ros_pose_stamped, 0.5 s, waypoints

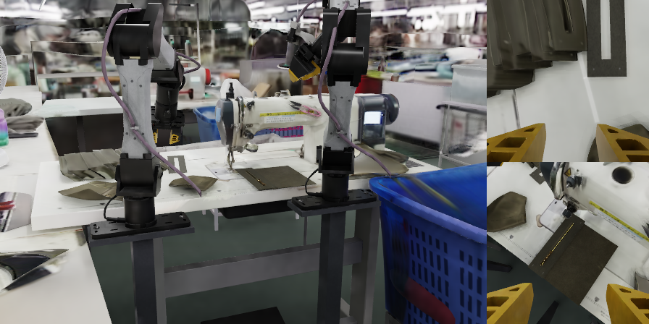R 202 -229 295, 54 38 -75, 57 -82 0, 50. L 365 107 119, 51 1 -86, -19 -98 -12, 33. Camera -964 352 418, 91 -33 -27, -34 -94 0
right_pose: {position: {x: 0.2024, y: -0.2285, z: 0.2948}, orientation: {x: -0.893, y: -0.279, z: -0.336, w: 0.107}}
right_gripper: {position: 0.0500}
left_pose: {position: {x: 0.3645, y: 0.1065, z: 0.1186}, orientation: {x: -0.959, y: 0.105, z: -0.261, w: 0.032}}
left_gripper: {position: 0.0332}

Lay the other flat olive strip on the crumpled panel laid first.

right_pose: {position: {x: 0.2025, y: -0.2284, z: 0.2947}, orientation: {x: -0.893, y: -0.280, z: -0.336, w: 0.107}}
right_gripper: {position: 0.0504}
left_pose: {position: {x: 0.5009, y: 0.0165, z: 0.0448}, orientation: {x: -0.961, y: 0.084, z: -0.262, w: -0.022}}
left_gripper: {position: 0.0340}
